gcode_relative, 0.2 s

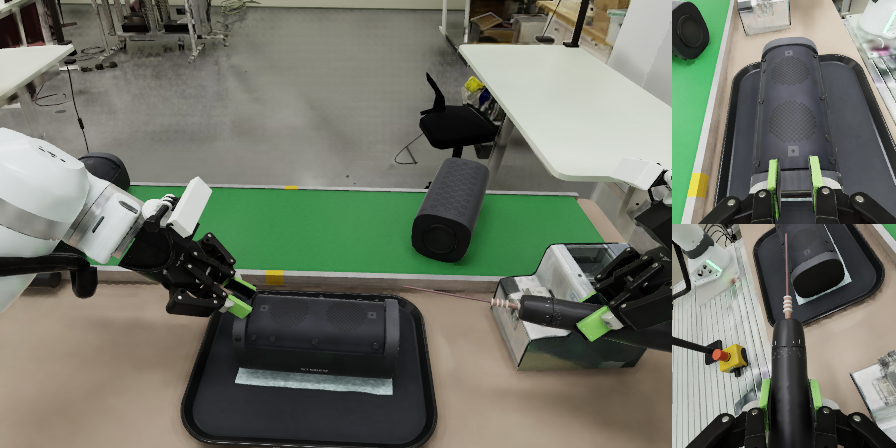R 278 -294 183, -10 68 -72, 88 -27 -38, 37. L 368 121 115, -6 -78 -63, -100 8 0, 30. Camera -51 -4 576, 79 -1 -62, 0 -100 1

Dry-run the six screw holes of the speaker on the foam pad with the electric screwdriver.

T1 G91 G1 X-9.9 Y-21.0 Z-14.0 A-0.3 B-3.2 C3.9 S0.4
T2 G91 G1 X0.0 Y0.0 Z0.0 A0.0 B0.0 C0.0 S29.7
